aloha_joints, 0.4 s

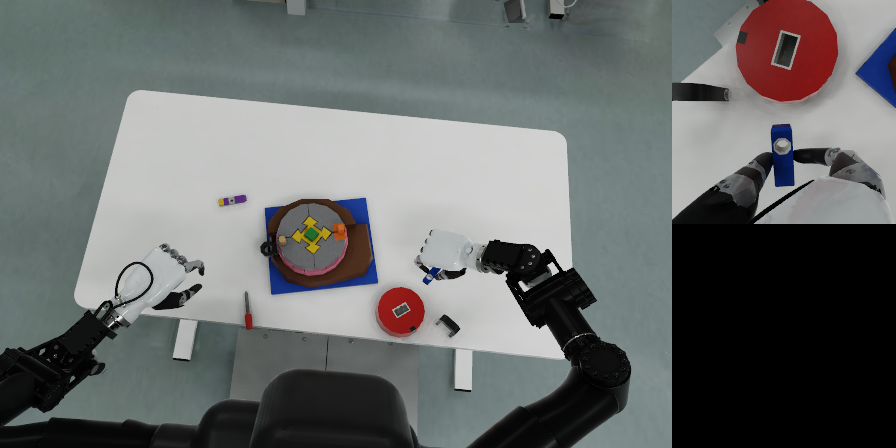R joints 76 -49 -9 71 -108 -3 42, 389 -222 69, -25 10 -96, 61 79 -8, 14, tips 10 131 186, 14 167 205, -4 127 155, -24 136 149, -45 144 144. L joints -36 92 -6 -119 98 43 -11, 306 243 185, 19 -74 -64, 90 -13 41, 16, tips 15 111 199, 12 162 213, 23 124 157, 41 135 149, 59 146 140. Camera 66 -23 1223, 34 1 -94, 9 -100 2
[-0.626, 1.600, -0.111, -2.085, 1.702, 0.758, -0.185, 0.16, 0.015, 0.111, 0.199, 0.012, 0.162, 0.213, 0.023, 0.124, 0.157, 0.041, 0.135, 0.149, 0.059, 0.146, 0.140, 1.318, -0.849, -0.164, 1.235, -1.893, -0.054, 0.730, 0.15, 0.010, 0.131, 0.186, 0.014, 0.167, 0.205, -0.004, 0.127, 0.155, -0.024, 0.136, 0.149, -0.045, 0.144, 0.144]

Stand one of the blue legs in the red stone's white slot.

[-0.700, 1.236, -0.186, -2.059, 1.857, 0.668, -0.059, 0.19, 0.015, 0.111, 0.199, 0.012, 0.162, 0.213, 0.023, 0.124, 0.157, 0.041, 0.135, 0.149, 0.059, 0.146, 0.140, 1.461, -0.769, -0.146, 1.304, -1.429, 0.435, 0.639, 0.00, 0.010, 0.130, 0.186, 0.014, 0.167, 0.205, -0.004, 0.127, 0.155, -0.024, 0.136, 0.149, -0.045, 0.144, 0.144]
